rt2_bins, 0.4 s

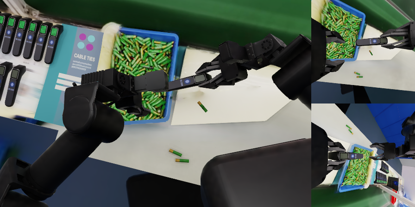R 378 -64 164, 0 73 -69, 100 1 1, 33. L 347 114 152, -3 -41 -91, -99 10 -2, 60. Camera 152 117 941, 22 -4 -97, -18 -98 0

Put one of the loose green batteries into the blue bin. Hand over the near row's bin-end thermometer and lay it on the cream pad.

0 127 84 116 128 128 128 255 96 119 111 142 125 106 111
